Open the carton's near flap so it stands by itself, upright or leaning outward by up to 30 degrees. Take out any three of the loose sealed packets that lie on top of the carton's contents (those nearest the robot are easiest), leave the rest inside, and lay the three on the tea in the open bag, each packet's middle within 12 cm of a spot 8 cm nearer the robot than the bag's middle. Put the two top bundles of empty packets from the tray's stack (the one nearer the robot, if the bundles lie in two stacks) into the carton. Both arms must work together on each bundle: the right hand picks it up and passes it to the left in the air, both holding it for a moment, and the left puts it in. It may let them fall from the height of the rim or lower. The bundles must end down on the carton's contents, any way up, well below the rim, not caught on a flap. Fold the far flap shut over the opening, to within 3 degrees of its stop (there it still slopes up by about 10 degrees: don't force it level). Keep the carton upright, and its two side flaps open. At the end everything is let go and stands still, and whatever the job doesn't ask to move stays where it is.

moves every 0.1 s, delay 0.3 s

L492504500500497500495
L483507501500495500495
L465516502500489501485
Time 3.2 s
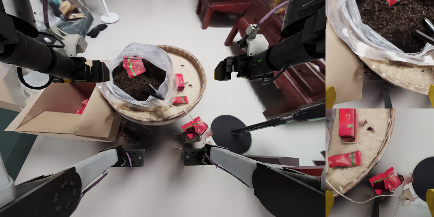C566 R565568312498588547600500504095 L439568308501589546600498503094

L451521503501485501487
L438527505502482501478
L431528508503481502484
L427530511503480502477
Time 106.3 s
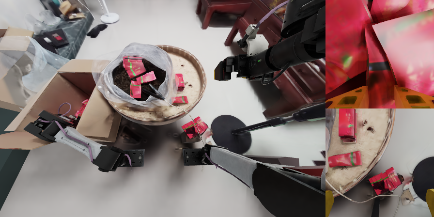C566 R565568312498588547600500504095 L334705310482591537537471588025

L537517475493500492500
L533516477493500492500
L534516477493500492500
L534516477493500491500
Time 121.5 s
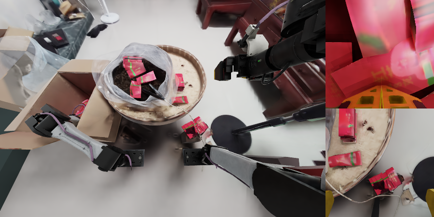C566 R565568312498588547600500504095 L355709304486596524536482592000

L494495501
L494495501
L494495501
L495495500
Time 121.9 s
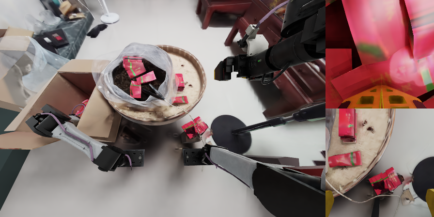C566 R565568312498588547600500504095 L354709304484596525536482592000

L495495500
L495495500
L496495500
L497495500
L497495501
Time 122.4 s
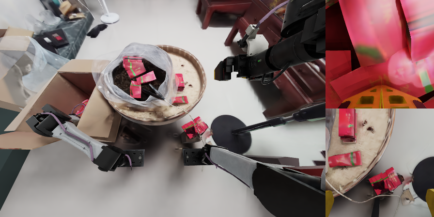C566 R565568312498588547600500504095 L353709305483595524536483592000

L498495501
L498495501
L498495501
L498495502
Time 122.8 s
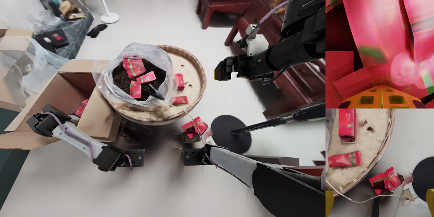C566 R565568312498588547600500504095 L353710304482596523536484592000

L498495502
L498496502
L498497501
hold
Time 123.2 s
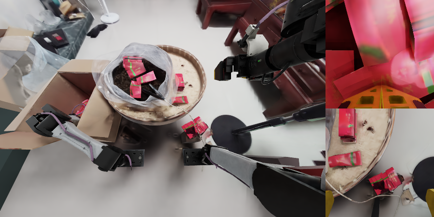C566 R565568312498588547600500504095 L353709304482596523536484592000

hold
hold
L498501501501500499500
L496501503501499499500
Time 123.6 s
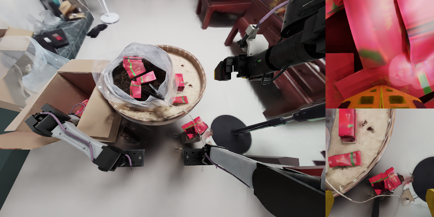C566 R565568312498588547600500504095 L352708305481595524536484592000

L492501504501498499500
L490501506502497500500
L491504505502497500500
L495508503501497499500
L496510502500497498500
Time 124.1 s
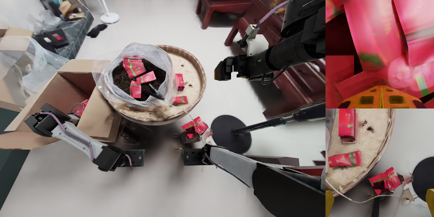C566 R565568312498588547600500504095 L351707306481595524535484592000

L497512501500497497500
L499515500500497497500
L503520498500497496500
L505523497499497495500
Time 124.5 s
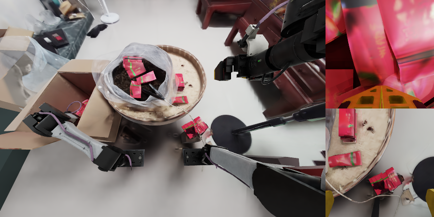C566 R565568312498588547600500504095 L346704309478594526533482593000

L506523497499497495500
L504521497499497496500
L502519497499498497500
L501519497
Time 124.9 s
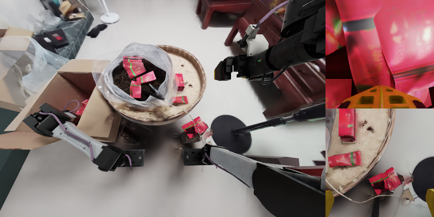C566 R565568312498588547600500504095 L343704310477594526530481593000

L500519497499499498500
L501520496
L502520496499499498500
L501520496
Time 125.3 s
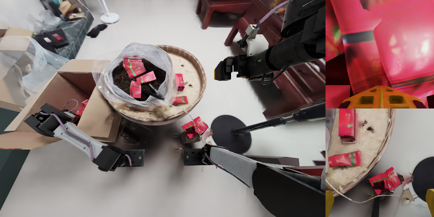C566 R565568312498588547600500504095 L341704312476593527529481594000

L501520496499500499500
L500520496
L500520496499500499500
L499520497
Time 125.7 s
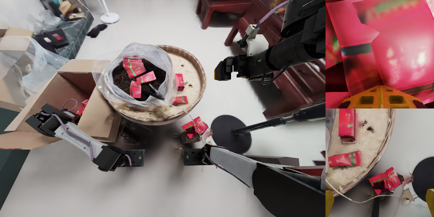C566 R565568312498588547600500504095 L338704313475593527529480594000

L498520497499499499500
L497519497
L495519497500499501500
L493518497
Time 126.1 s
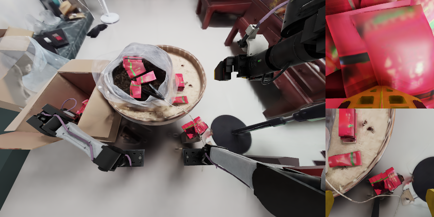C566 R565568312498588547600500504095 L337704314474593528529480594000

L491518497
L492517497
L500500500500500500500
L500500500500500500500
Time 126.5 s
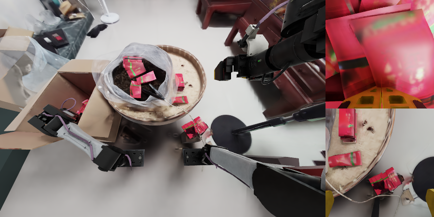C566 R565568312498588547600500504095 L336704315476593527529480594000

hold
L499502499
L499502499
L496488498498499505500
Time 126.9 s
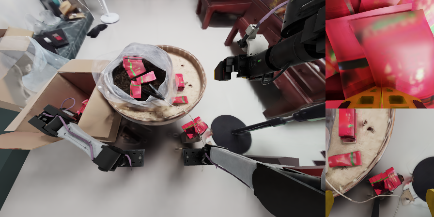C566 R565568312498588547600500504095 L336704315477594526529481594000

L494474497496498510500
L483468497495497515500
L468466501496496519500
L454474506497496522500
L455485503497496520500
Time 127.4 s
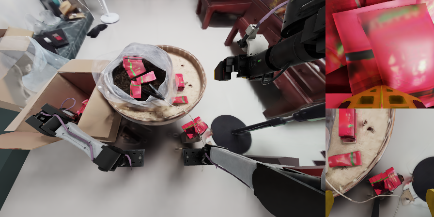C566 R565568312498588547600500504095 L337702312475594523528484595000

L457491502497497518500
L470499500498498513500
L480511496496499509500
L488520494495499506500
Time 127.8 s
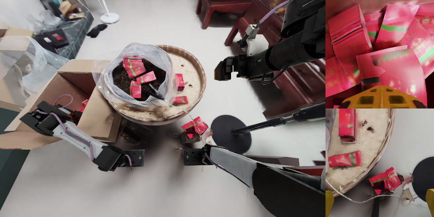C566 R565568312498588547600500504095 L326693315457588520527491596000

L488521494495499506500
L488517495496500506500
L488514496497500506500
L488512497497500506500
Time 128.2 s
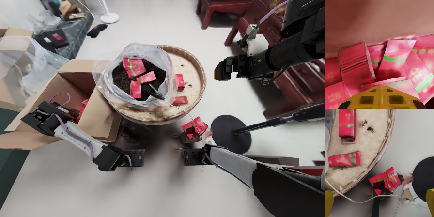C566 R565568312498588547600500504095 L318690316448583519526494596000

L488513497497500506500
L489514496497500506500
L491515496497500505500
L495516495497500503500
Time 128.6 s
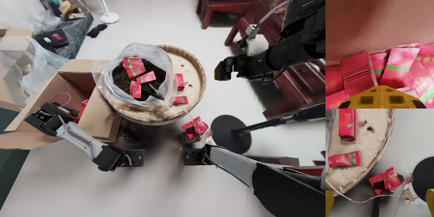C566 R565568312498588547600500504095 L315690317444581518526496597000

L497515495498500502500
L498515495
L499515495
L499515495
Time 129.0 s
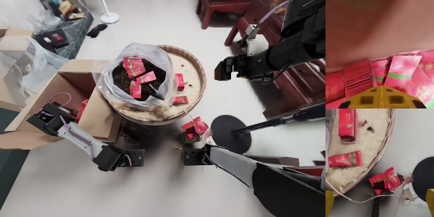C566 R565568312498588547600500504095 L313690317441579517526498597000

L500514495
L499509496
L497501497
L495496499
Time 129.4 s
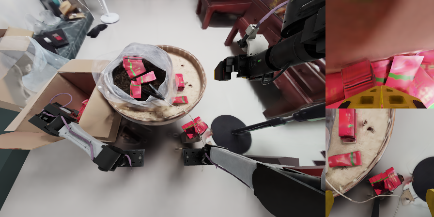C566 R565568312498588547600500504095 L313693316441579517526499597000

L496495500
L498496501
L500497502
L500498501
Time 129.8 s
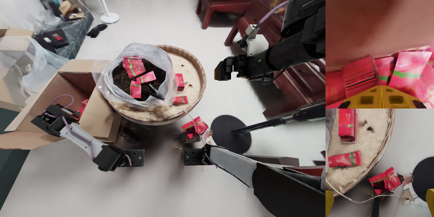C566 R565568312498588547600500504095 L313695315440579516526500597000

L500498501
L500498501
L500498501
L500498501
L500498501
L500498501
L500498501
L500498501
L500498501
L500498501
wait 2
L501502501
L500504501
L500507502
L500510502
L503516500
L507524498
L510531496498500497500
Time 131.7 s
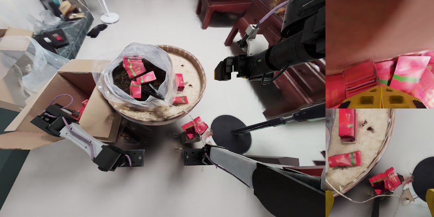C566 R565568312498588547600500504095 L311693316439578517526499597000

L511533496498500497500
L510531496498500497500
L508528497
L507526497
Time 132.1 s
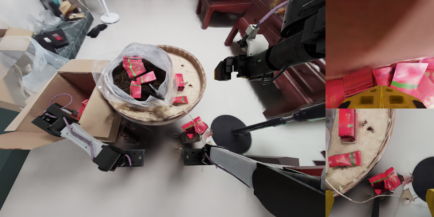C566 R565568312498588547600500504095 L310694317438577517526499597000

L508526497
L509528496498500498500
L509529496498500497500
L509529495498500497500
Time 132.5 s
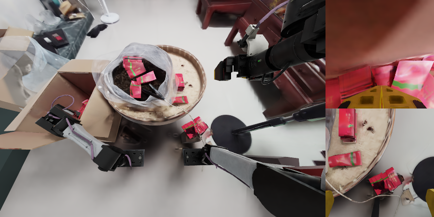C566 R565568312498588547600500504095 L310697317438577517526499597000

L509529495498500497500
L510527495498500497500
L500500500500500500500
L500500500
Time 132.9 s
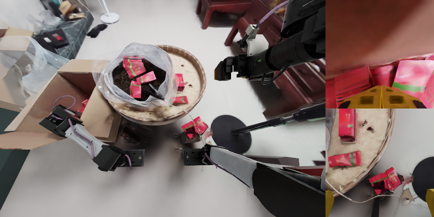C566 R565568312498588547600500504095 L310700317438577517526499597000

hold
hold
L502501499500500499500
L505503499500500498500
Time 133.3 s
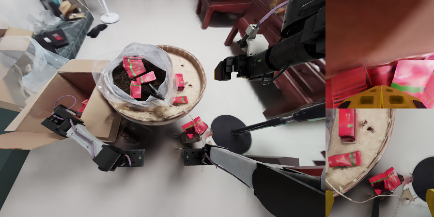C566 R565568312498588547600500504095 L310701318438577517526500597000

L507505498501500496500
L509507498501500495500
L511508498501500494500
L512508497501500493500
L513509497501500493500
L513508496501500493500
L514508496501500493500
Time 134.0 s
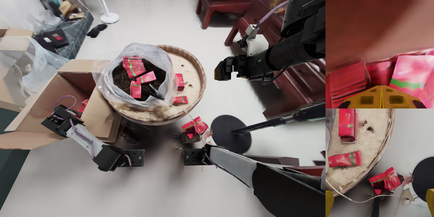C566 R565568312498588547600500504095 L311702317440578517526499597000

L515510495501500492500
L516511494501500491500
L516511494501500491500
L517512493500499491500
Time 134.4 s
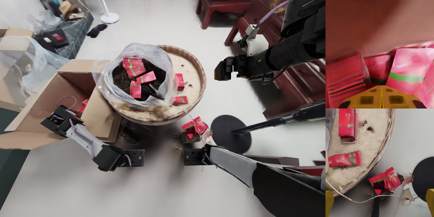C566 R565568312498588547600500504095 L313702317442580518527498596000

L518513492499499490500
L519513491498499490500
L521514491498499490500
L522515490498499489500
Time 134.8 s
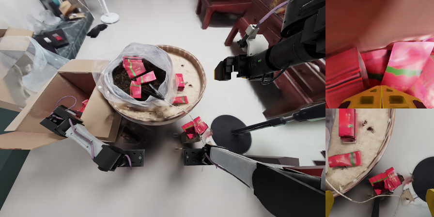C566 R565568312498588547600500504095 L315703318445581519527496596000

L523516490497499489500
L523517490497499489500
L525518489497499489500
L526519489496499488500
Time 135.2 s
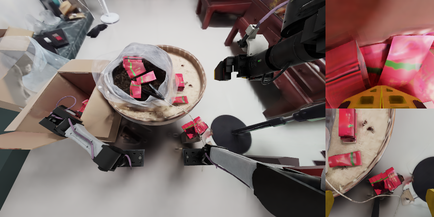C566 R565568312498588547600500504095 L316703317448583519527495596000

L528520489496500487500
L528520489496500488500
L526519489496500489500
L525518490496499489500
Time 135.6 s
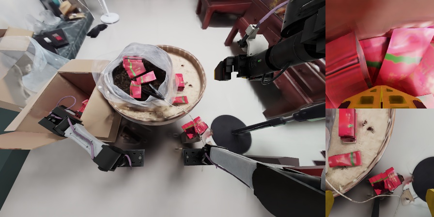C566 R565568312498588547600500504095 L318704317451585519527494596000

L527518490496499489500
L529519489496500488500
L530519489496500488500
L531519489496500488500
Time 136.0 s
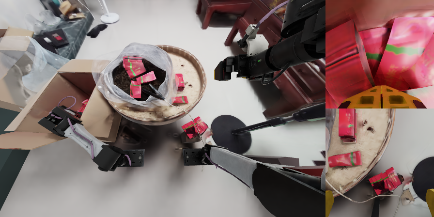C566 R565568312498588547600500504095 L320705316454587518527495596000

L532520490497500488500
L532520489497500487500
L532519490497500487500
L532519490496500487500
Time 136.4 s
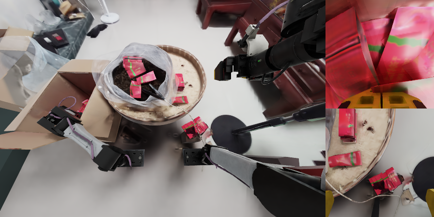C566 R565568312498588547600500504095 L322705315457589516526495596000

L534520489496500487500
L533520489496500487500
L535520489496500487500
L535520490496500487500
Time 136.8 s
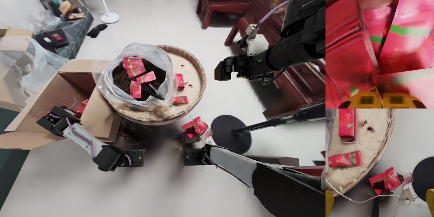C566 R565568312498588547600500504095 L324706314459590515526495597000

L535519490497500487500
L534518492497500488500
L533517492497501488500
L529515493497501489500
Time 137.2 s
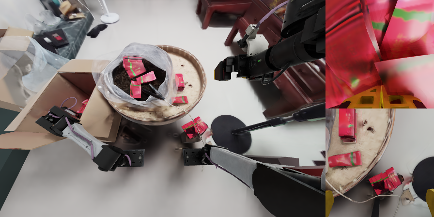C566 R565568312498588547600500504095 L327707313463592514525495597000

L526514493497501490500
L524513493497500491500
L523512493497500492500
L522512494497500492500
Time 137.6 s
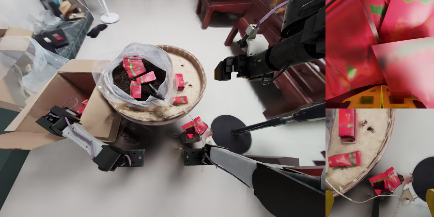C566 R565568312498588547600500504095 L330708312467593514525494597000

L522512494497500493500
L519511495498500494500
L516510495498501494500
L512509496498500496500
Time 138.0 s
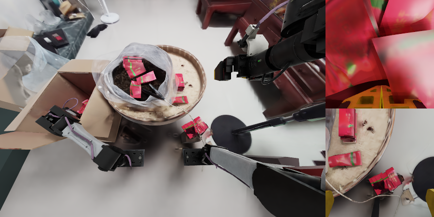C566 R565568312498588547600500504095 L331709312468594514525494597000

L506506496499500497500
L504505497
L503504498
L502504498
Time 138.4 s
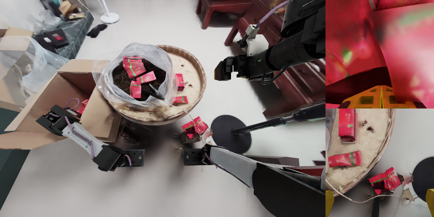C566 R565568312498588547600500504095 L335710311471595512525495597000

L502504498
L501504498
L502504499
L501504499
L501504499
L501503499
L501503500
L501503500
L501503499
L501503499
L501503500
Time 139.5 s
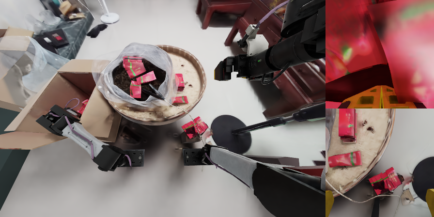C566 R565568312498588547600500504095 L335710311472595512525495597000

L502503500
L500484498498500500507
L499466496495500500507
L505456495494501498516
L508447495494502498513
L505445501496504501529
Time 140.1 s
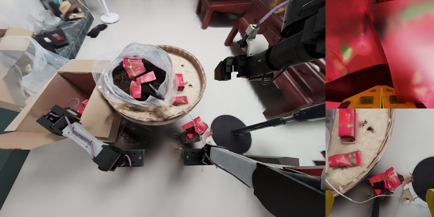C566 R565568312498588547600500504095 L336710311473596512525495597002

L498444508499505505523
L493445513501506508534
L491450514502506508523
L490454513502505508512
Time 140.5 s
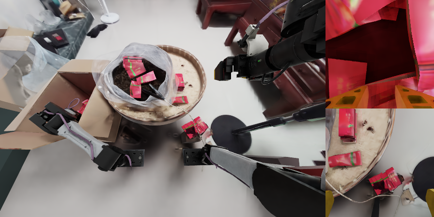C566 R565568312498588547600500504095 L347706305486599504526500596032

L483459514503504509500
L482460514503503509523
L481460515504503509522
L482460514504503509511
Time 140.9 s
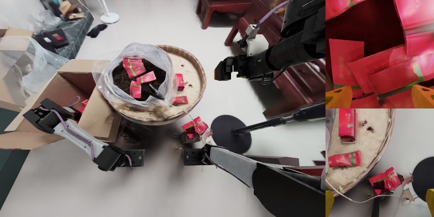C566 R565568312498588547600500504095 L353701305489599502530501595060

L482459515504504509500
L482460516504504509500
L482460516504504509500
L482461516505503509500
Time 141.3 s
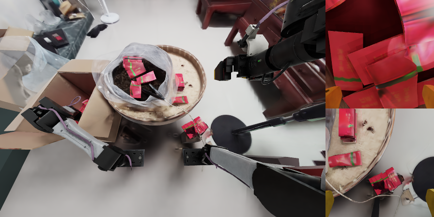C566 R565568312498588547600500504095 L355699304491600501532502595082

L480463515505502510500
L477464515505502510500
L474465516505502511500
L473466517505502511500
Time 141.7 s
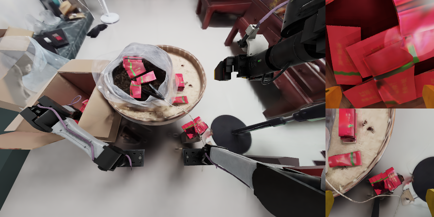C566 R565568312498588547600500504095 L358698304492600501534502594082

L473466517505502511500
L473466517505502511500
L475468515505501510500
L479474512504501508500
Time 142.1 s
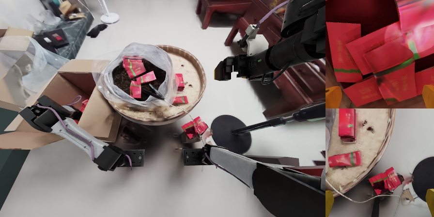C566 R565568312498588547600500504095 L358697304493600501534502594082

L487485506502500506500
L495496501
L500502498
L502503497
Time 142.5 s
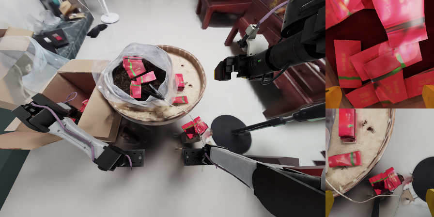C566 R565568312498588547600500504095 L353689308485599506535500594082

L502503498
L502502499
L502502499
L502502499
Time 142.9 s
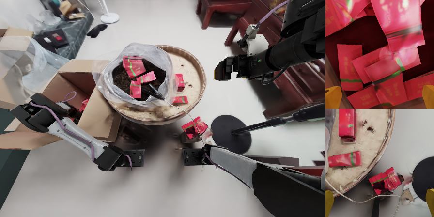C566 R565568312498588547600500504095 L352689308483598506535500594082

hold
hold
hold
L506508500498496496500
L512515499497492492500
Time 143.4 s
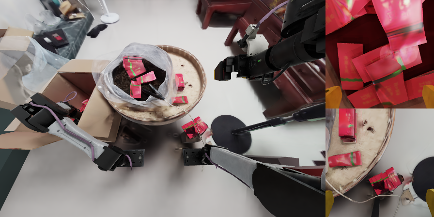C566 R565568312498588547600500504095 L352689308484598505535501594082

L517521499495488489500
L522529496494485486500
L528534492493483483500
L531534489492483482500
L531534490493483483500
